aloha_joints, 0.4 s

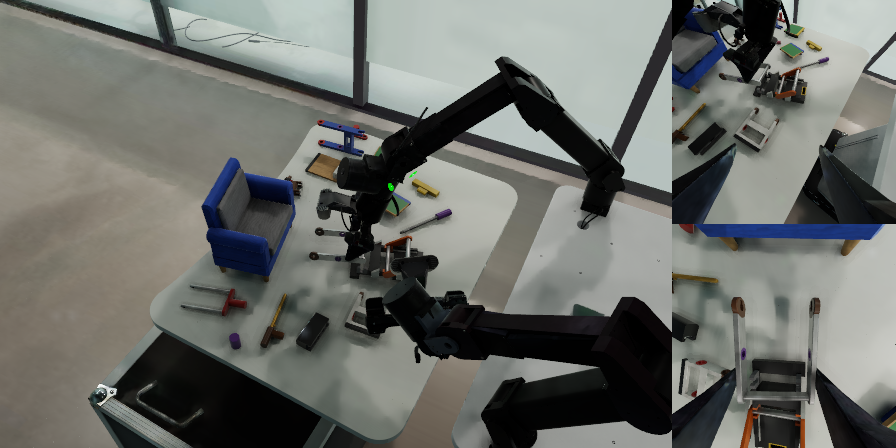R joints 35 135 102 -34 -3 18, 419 33 53, 25 26 -93, 36 -92 -16, 85. L joints -10 61 20 -9 33 34, 237 166 131, 43 -63 -65, -83 -56 0, 93. Camera 58 757 1024, 32 -58 -75, -88 -48 0
[-0.169, 1.058, 0.353, -0.159, 0.578, 0.590, 0.99, 0.615, 2.357, 1.773, -0.589, -0.055, 0.317, 0.90]

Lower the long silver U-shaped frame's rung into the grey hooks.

[-0.169, 1.058, 0.353, -0.159, 0.578, 0.590, 1.00, 0.619, 2.368, 1.750, -0.549, -0.057, 0.312, 0.46]
